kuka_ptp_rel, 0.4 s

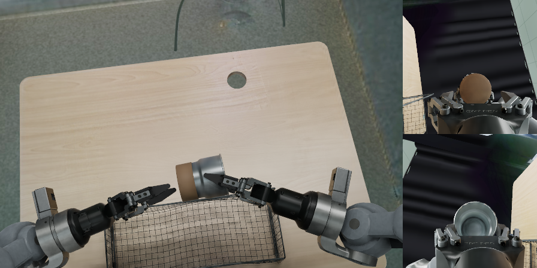R joints -12 36 -89 103 132 16 -44, 361 2 258, 45 89 1, 18 -8 -98, 74. L joints 33 -30 61 -84 -116 14 64, 353 71 254, 23 -96 13, -18 9 98, 94. Camera 109 51 1117, 37 -5 -93, -14 -99 0

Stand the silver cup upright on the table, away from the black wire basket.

R: PTP_REL {A1 6.61, A2 -0.82, A3 -0.92, A4 0.00, A5 -3.78, A6 -2.62, A7 10.46}
R: GRIP(61.1)
L: PTP_REL {A1 2.92, A2 3.17, A3 -1.58, A4 3.65, A5 3.17, A6 1.82, A7 7.01}
